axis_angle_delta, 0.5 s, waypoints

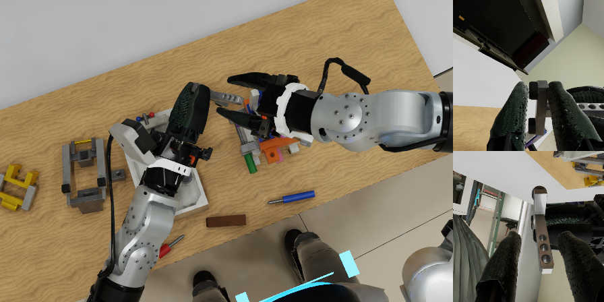R 318 -25 273, 64 55 -54, -73 67 -17, 33. L 346 11 253, 71 -67 20, -58 -40 71, 16. Camera 85 78 951, 24 -10 -97, -38 -92 0

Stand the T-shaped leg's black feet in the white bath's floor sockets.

right position: 0.0 0.0 0.0; gripper: 2.7
left position: 0.4 0.2 -0.6; rotation: 0.07 0.99 0.07 1.2; gripper: 0.0
